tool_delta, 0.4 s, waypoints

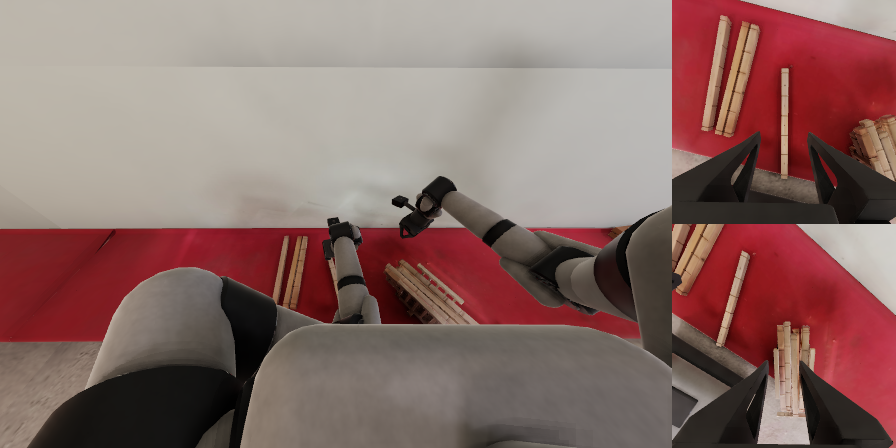R 261 551 492, -15 97 19, 80 0 60, 37. L 4 636 467, -10 91 40, 97 0 23, 58. Base. Camera 894, 0 72 70, 100 0 0

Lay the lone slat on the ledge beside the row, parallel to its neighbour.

R476500595500500500501 L460500590500500500501 B500500500
